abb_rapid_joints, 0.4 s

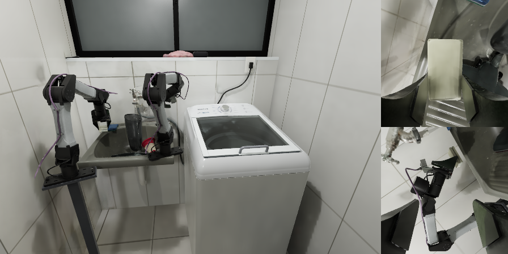R joints -42 68 65 -73 -58 36, 234 -233 258, 66 54 -52, -60 -4 -80, 86. L joints -29 100 72 -33 -17 -26, 365 66 92, 55 2 -84, 2 -100 -1, 51. Camera -873 43 535, 83 -41 -38, -45 -90 0
T_ROB_R: MoveAbsJ [-42.0,67.9,64.8,-73.4,-57.7,35.9], vmax, fine, tool0;
T_ROB_R: g_MoveTo 86.1;
T_ROB_L: MoveAbsJ [-29.0,99.6,72.2,-33.4,-16.7,-25.7], vmax, fine, tool0;
T_ROB_L: g_MoveTo 50.6;

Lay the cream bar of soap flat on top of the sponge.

T_ROB_R: g_MoveTo 86.5;
T_ROB_L: MoveAbsJ [-24.3,113.8,89.9,-29.5,-5.7,-12.9], vmax, fine, tool0;
T_ROB_L: g_MoveTo 8.7;
